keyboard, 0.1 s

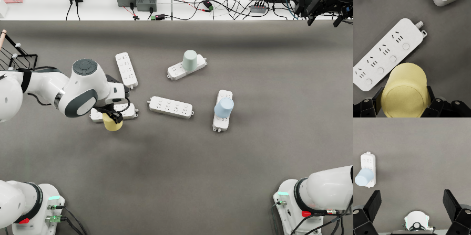R 516 607 612, -2 100 -6, 100 1 -5, 88. L -263 919 390, -2 100 -4, 82 -1 -57, 68. Camera 1034, 2 92 39, 100 -2 0

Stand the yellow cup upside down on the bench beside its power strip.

L> f6 s5 x40
